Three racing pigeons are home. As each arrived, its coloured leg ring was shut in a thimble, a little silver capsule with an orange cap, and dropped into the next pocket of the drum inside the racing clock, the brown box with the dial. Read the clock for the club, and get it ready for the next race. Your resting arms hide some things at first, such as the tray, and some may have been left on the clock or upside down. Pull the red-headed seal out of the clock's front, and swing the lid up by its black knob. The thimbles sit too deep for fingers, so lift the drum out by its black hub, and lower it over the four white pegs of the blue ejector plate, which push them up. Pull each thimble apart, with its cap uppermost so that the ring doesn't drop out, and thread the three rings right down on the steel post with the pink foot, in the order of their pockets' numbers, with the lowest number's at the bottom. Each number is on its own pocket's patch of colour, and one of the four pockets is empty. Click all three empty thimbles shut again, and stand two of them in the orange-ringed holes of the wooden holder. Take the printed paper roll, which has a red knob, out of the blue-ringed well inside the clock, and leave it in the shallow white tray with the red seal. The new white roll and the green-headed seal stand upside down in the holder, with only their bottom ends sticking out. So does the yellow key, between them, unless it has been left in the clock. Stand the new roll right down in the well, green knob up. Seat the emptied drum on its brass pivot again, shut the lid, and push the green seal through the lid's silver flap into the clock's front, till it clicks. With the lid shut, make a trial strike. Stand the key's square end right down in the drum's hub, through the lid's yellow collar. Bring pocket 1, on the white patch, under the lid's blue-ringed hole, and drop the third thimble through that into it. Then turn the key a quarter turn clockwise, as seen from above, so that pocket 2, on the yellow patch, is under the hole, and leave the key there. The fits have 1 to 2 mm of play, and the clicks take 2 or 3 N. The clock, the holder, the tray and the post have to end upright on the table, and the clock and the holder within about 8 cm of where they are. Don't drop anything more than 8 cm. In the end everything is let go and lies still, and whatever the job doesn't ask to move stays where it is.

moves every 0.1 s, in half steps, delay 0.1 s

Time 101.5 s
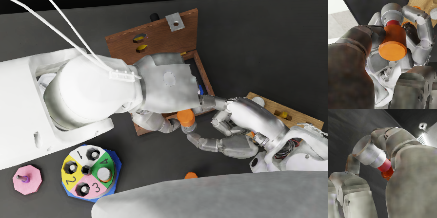C574 R513667290406531488511495401026e623614248 L510650292516599497582488557026e418570249

L497496500
hold
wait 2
L483498483
L466496466
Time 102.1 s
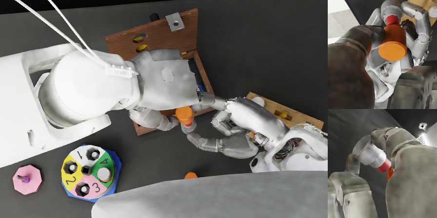C574 R513667290406531488511495401026e623614248 L507650289516599497582488557026e413569244

L443498447
L424502428500498500490
L440546447500490506490
L461590468500486508490
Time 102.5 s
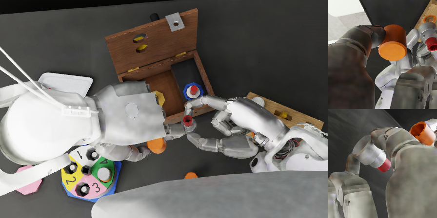C574 R513667290406531488511495401026e623614248 L495654278514599497580490559026e407571237

L482610481498486510490
L499618496500484511490
L503620497500486511490
L503620494498488510490
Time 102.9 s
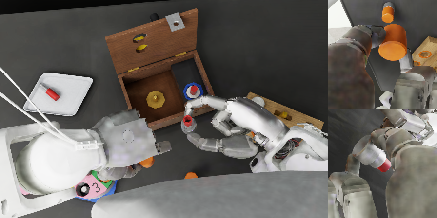C574 R513667290406531488511495401026e623614248 L493683276505600499572497569026e411583244

L503620494498486510490
L503622494500486511490
L504612496500488511490
L504602496498488510490
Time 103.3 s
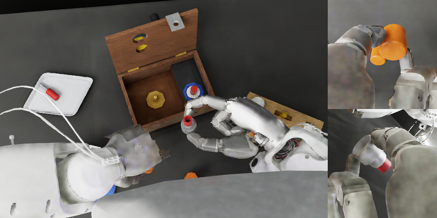C574 R513667290406531488511495401026e623614248 L493708276497600499564503577026e420597251

L504572496499492504490
L504544496
L503534500
L501530499
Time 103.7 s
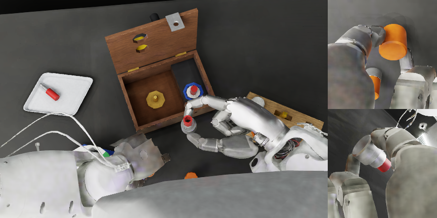C574 R513667290406531488511495401026e623614248 L493718276496600498562504578026e424604253

L501516499
L501504499
L501502499501500501515
L501502499500500503515
